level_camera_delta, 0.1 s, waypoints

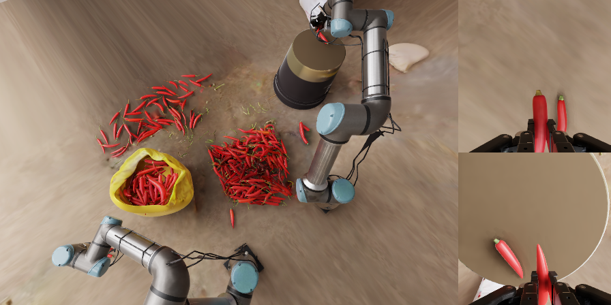R 448 912 950, 3 94 34, -100 0 9, 15. L -624 1257 -100, 0 100 0, -22 0 -98, 17. Camera 1328, 0 95 31, 100 0 0

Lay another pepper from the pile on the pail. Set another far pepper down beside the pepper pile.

R498502505500500500501 L500499500500501500499
